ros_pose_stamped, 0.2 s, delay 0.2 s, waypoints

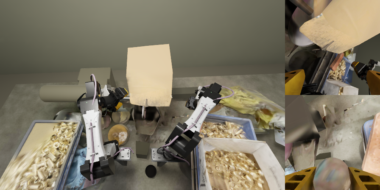R 251 -308 396, 36 7 -93, -32 -93 -20, 36. L 233 103 498, 52 -62 -58, 33 -48 81, 76. Camera -146 -20 1120, 55 2 -84, 3 -100 -1
right_pose: {position: {x: 0.2510, y: -0.3084, z: 0.3962}, orientation: {x: -0.966, y: 0.176, z: -0.173, w: 0.070}}
right_gripper: {position: 0.0360}
left_pose: {position: {x: 0.2330, y: 0.1030, z: 0.4981}, orientation: {x: 0.845, y: 0.281, z: 0.168, w: 0.424}}
left_gripper: {position: 0.0761}

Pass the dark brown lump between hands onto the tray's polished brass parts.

right_pose: {position: {x: 0.2684, y: -0.1827, z: 0.4630}, orientation: {x: -0.919, y: 0.018, z: -0.323, w: 0.225}}
right_gripper: {position: 0.0222}
left_pose: {position: {x: 0.1992, y: 0.0650, z: 0.5240}, orientation: {x: 0.736, y: 0.336, z: 0.039, w: 0.586}}
left_gripper: {position: 0.0710}
